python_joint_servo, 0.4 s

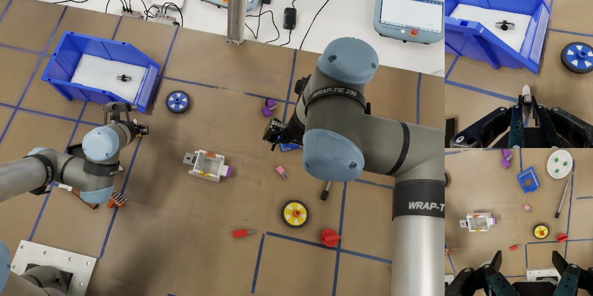R joints 89 -87 88 -84 -89 3, 483 -238 325, -14 1 -99, -7 -100 0, 87. L joints -94 -111 -130 -1 100 -15, 549 247 62, 47 14 -87, 25 -97 -1, 18. Camera 256 -122 972, 30 7 -95, 22 -98 0
right.servo_j([1.559, -1.512, 1.540, -1.472, -1.555, 0.060])
right.gripper.move(0.087)
left.servo_j([-1.638, -1.937, -2.262, -0.018, 1.747, -0.264])
left.gripper.move(0.018)

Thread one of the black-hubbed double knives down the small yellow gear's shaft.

left.servo_j([-1.640, -1.967, -2.267, 0.016, 1.751, -0.263])
left.gripper.move(0.000)
